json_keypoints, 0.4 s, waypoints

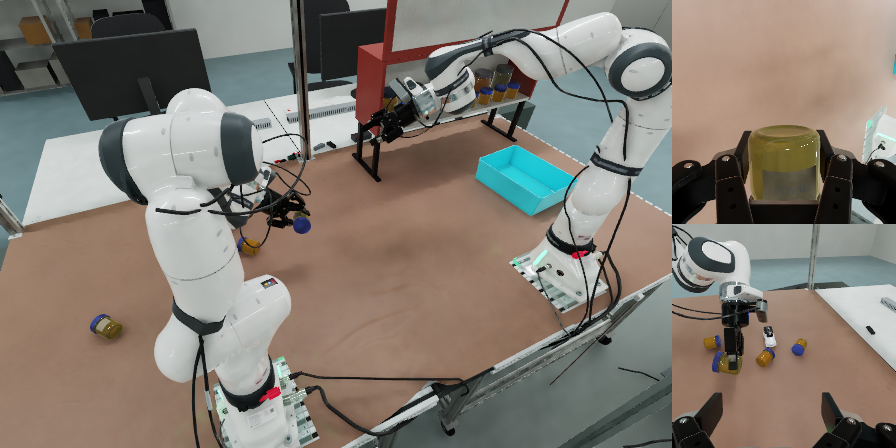R 476 -28 379, 19 87 -47, 98 -21 -1, 88. L 410 231 175, -11 -71 -70, -9 -69 72, 53. Camera -399 491 950, 66 -31 -69, -42 -91 1
{"right": {"points": [453.8, -132.0, 434.6, 423.3, -16.7, 379.0, 529.0, -39.7, 378.4]}, "left": {"points": [422.8, 315.7, 259.1, 406.6, 205.7, 201.3, 413.3, 255.9, 149.3]}}

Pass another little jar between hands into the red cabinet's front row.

{"right": {"points": [454.0, -132.1, 434.6, 423.6, -16.8, 379.0, 529.0, -39.8, 378.4]}, "left": {"points": [448.8, 268.0, 285.1, 450.2, 156.7, 237.6, 432.4, 170.6, 215.2]}}
